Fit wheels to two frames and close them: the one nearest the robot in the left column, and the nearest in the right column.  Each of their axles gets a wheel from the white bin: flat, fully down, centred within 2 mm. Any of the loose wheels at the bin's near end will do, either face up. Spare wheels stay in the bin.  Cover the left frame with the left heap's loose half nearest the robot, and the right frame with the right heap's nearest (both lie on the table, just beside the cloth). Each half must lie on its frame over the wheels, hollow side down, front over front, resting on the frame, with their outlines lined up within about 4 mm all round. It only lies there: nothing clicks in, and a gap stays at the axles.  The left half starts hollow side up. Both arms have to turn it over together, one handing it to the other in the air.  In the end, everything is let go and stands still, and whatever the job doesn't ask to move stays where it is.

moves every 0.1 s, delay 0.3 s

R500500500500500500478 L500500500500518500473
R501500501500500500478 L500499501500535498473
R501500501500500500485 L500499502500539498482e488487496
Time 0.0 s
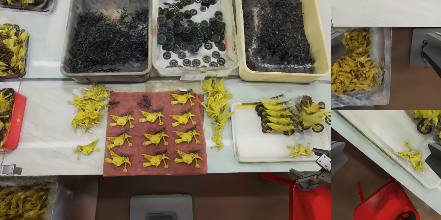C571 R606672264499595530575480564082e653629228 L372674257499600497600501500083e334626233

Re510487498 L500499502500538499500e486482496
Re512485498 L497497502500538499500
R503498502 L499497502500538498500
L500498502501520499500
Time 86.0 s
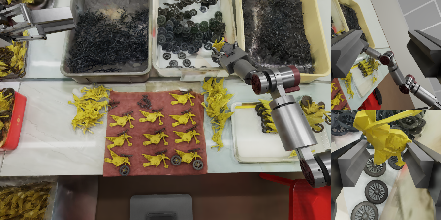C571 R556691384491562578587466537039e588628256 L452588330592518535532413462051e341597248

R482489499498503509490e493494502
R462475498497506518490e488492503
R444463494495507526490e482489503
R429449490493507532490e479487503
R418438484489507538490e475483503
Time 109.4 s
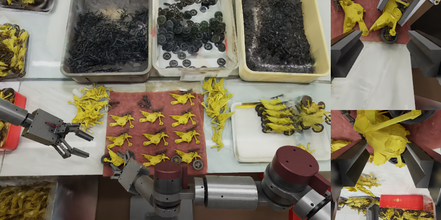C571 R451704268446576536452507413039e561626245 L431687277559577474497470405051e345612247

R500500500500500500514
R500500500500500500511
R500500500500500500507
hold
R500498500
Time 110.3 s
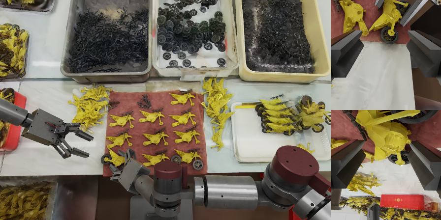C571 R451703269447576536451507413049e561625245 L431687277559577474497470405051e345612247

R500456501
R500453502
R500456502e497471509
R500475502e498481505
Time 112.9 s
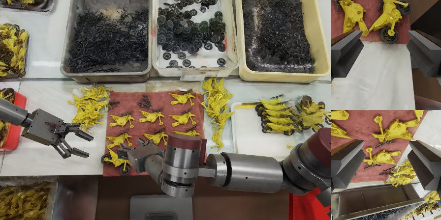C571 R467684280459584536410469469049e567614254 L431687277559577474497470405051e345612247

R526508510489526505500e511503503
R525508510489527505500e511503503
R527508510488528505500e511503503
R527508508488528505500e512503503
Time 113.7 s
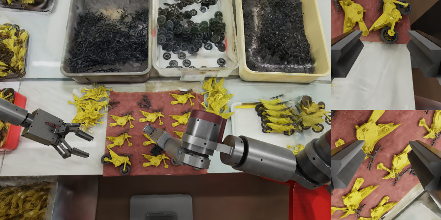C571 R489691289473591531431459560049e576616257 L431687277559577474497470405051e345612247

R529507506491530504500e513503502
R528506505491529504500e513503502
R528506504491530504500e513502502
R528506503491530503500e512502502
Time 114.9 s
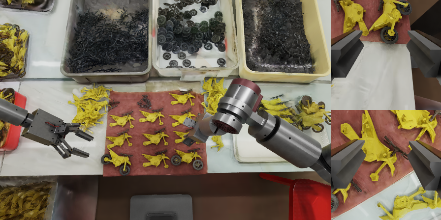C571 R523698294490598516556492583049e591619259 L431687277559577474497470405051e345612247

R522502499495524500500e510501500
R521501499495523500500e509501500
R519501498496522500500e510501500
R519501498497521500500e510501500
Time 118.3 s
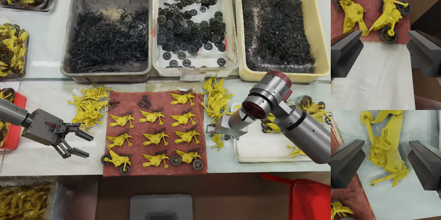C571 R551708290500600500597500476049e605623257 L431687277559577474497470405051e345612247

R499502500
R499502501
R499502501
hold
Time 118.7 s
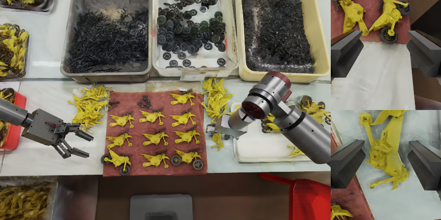C571 R551709291500600500597500476049e605624257 L431687277559577474497470405051e345612247

hold
hold
hold
R500501499500499500479
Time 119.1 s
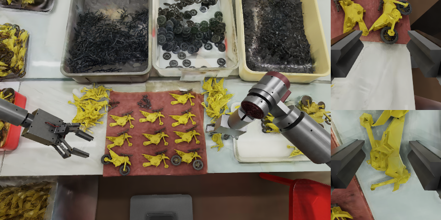C571 R551709291500600500597500476049e604624257 L431687277559577474497470405051e345612247

R500501499500499500479
R501500499500500500487
R501500499500500500490
R500500500500500500490
R500501500500500500490
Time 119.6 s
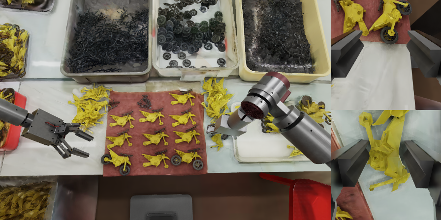C571 R551709291500600500597500477039e604624257 L431687277559577474497470405051e345612247

R500501499
R499499498
R498499498
R498500498
R498500498
R497500498
R497500497
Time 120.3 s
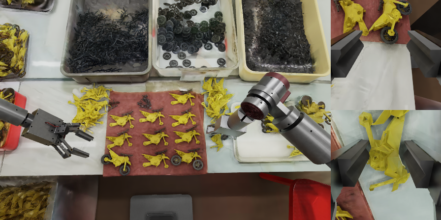C571 R550709291500600500597500477039e604624257 L431687277559577474497470405051e345612247

R497500497
R496500497
R495500497
R496499495
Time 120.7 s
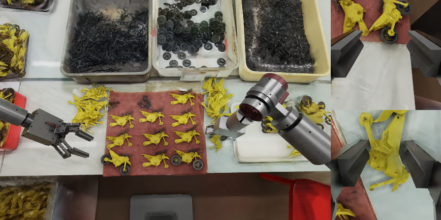C571 R549709290499600500597501477039e604624257 L431687277559577474497470405051e345612247

R497499494
R499499494
R499498494
R499492495
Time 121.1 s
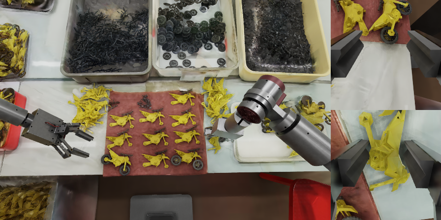C571 R548709288500600500597500477039e603625257 L431687277559577474497470405051e345612247

R499487496
R500478498
R500471500
R500482501
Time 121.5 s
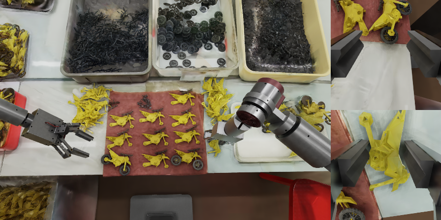C571 R547708285500600500597500477039e604625257 L431687277559577474497470405051e345612247

R500494501
hold
hold
hold
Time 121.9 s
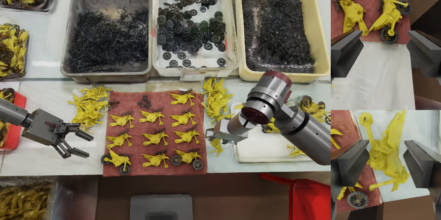C571 R547700285500600500597500477039e604621258 L431687277559577474497470405051e345612247

R499500500500498500490e498499500
R496500499500495500490e496499501
R492500497500491500490e493499501
R488500496499486500490e490499501
R485500496499482500490e488499501
R482500494500479501490e487498501
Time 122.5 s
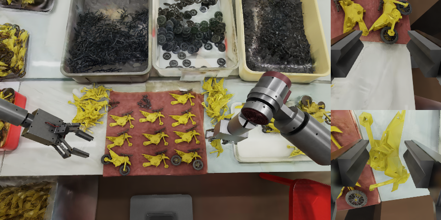C571 R547699285500600500598500480039e604621258 L431687277559577474497470405051e345612247

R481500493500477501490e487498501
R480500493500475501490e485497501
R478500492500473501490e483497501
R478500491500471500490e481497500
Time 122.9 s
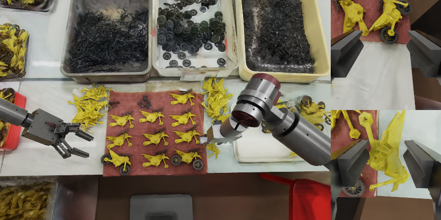C571 R542700282500600499600500506039e599621259 L431687277559577474497470405051e345612247

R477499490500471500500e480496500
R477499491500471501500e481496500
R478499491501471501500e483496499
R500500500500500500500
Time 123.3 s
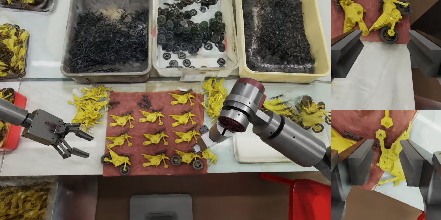C571 R534700279499600498589501545029e593620259 L431687277559577474497470405051e345612247

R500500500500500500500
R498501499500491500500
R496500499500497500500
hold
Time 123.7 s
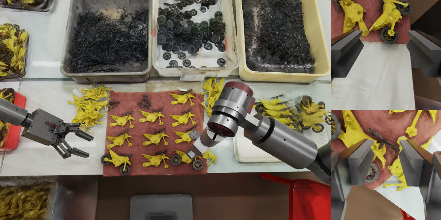C571 R528700277499600498573502568029e588619259 L431687277559577474497470405051e345612247

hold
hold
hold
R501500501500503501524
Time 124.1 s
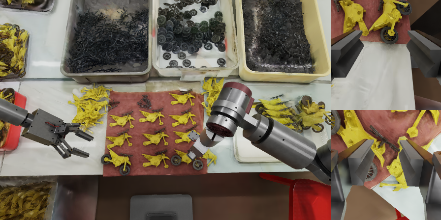C571 R527700276500600498569502572029e588619259 L431687277559577474497470405051e345612247

R503501503500506501524
R505503505500509501515
R505503505500510502500
R506503506499510502500
R505502504499507501500
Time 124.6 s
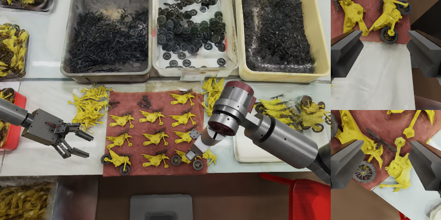C571 R528700277499600498574502567051e589619259 L431687277559577474497470405051e345612247

R504502503500506501500
R504502504500507501500
R504503504500507501500
R504502503500507501500
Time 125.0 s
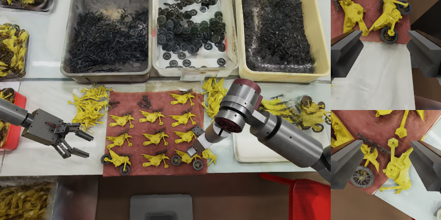C571 R529701279496600498582504558052e592620259 L431687277559577474497470405051e345612247

R504502503499506501500
R503502502500503501500
R502501502500503501500
R502501502500504501500
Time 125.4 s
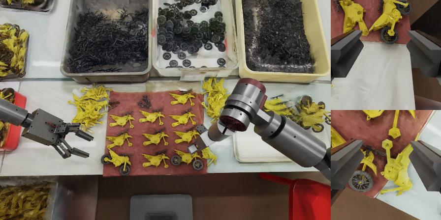C571 R531701281494600499587506549052e594621258 L431687277559577474497470405051e345612247

R503501502500505501500
R503502502499504500500
R502502502499503500500
R501501502500503501500
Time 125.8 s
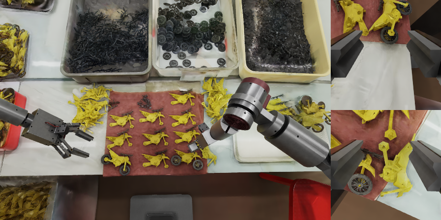C571 R531702281493600499590507544052e596622258 L431687277559577474497470405051e345612247

R502501502500503501500
R502501502500504500500
R502501502500504500500
R502501501
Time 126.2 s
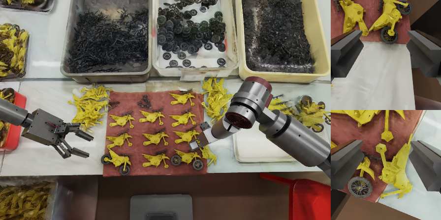C571 R532702282492600499592508539052e597622258 L431687277559577474497470405051e345612247

R502501501500502501500
R502501502500503501500
R503501502500504500500
R502501501500504500500
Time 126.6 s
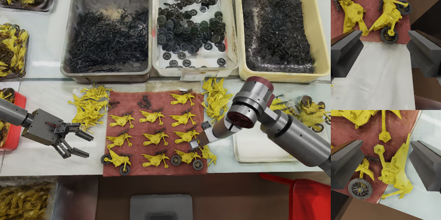C571 R533703283491600499593509535052e598622258 L431687277559577474497470405051e345612247

hold
hold
hold
hold
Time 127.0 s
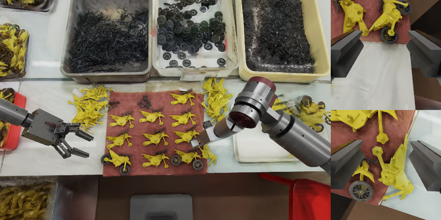C571 R533703283490600499595510530052e599623258 L431687277559577474497470405051e345612247

hold
R501501501
R501502501499501501500
R501503500
R501503500
R500503500500500501500
R500502500
R501502500500501501500
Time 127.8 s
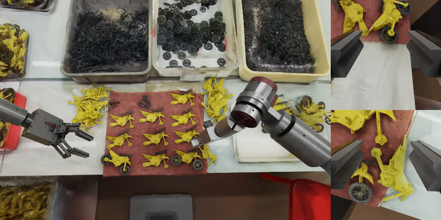C571 R533704284489599499595510529052e600623257 L431687277559577474497470405051e345612247

R501502500
R501503500500500501500
R500503500
R501502500
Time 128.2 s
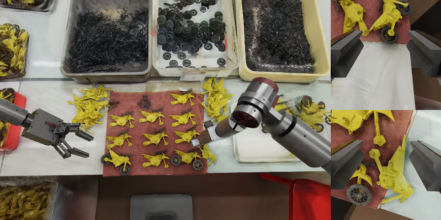C571 R534705284488599499595512529052e601624257 L431687277559577474497470405051e345612247

R500502500
R500503500
R500503500
R500503500
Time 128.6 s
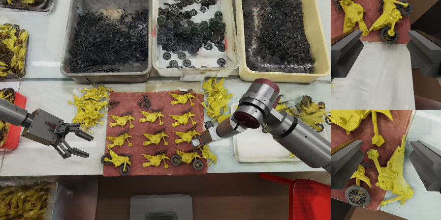C571 R534706284487599499595512528052e602625257 L431687277559577474497470405051e345612247

R500502500
R500502500499500501500
R500503500
R500503500
